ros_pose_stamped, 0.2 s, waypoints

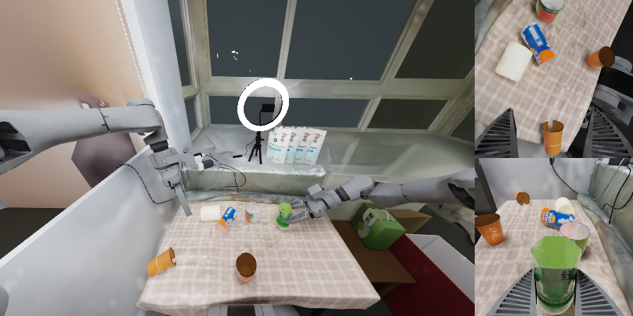R 467 -223 100, 5 80 -59, 100 -5 1, 62. L 420 220 222, -21 -26 -94, -83 -46 31, 119. Base. Camera 37 24 668, 86 -2 -50, -1 -100 2
right_pose: {position: {x: 0.4667, y: -0.2229, z: 0.1003}, orientation: {x: -0.647, y: -0.615, z: -0.330, w: 0.308}}
right_gripper: {position: 0.0617}
left_pose: {position: {x: 0.4200, y: 0.2200, z: 0.2219}, orientation: {x: 0.854, y: -0.493, z: -0.026, w: 0.167}}
left_gripper: {position: 0.1188}
base: {forward: 0.0000, left: 0.0000, turn_left: 0.000}

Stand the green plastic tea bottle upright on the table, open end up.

right_pose: {position: {x: 0.4675, y: -0.2231, z: 0.0876}, orientation: {x: -0.645, y: -0.616, z: -0.331, w: 0.308}}
right_gripper: {position: 0.0585}
left_pose: {position: {x: 0.4199, y: 0.2200, z: 0.2220}, orientation: {x: 0.854, y: -0.492, z: -0.027, w: 0.167}}
base: {forward: -0.0001, left: -0.0001, turn_left: -0.001}
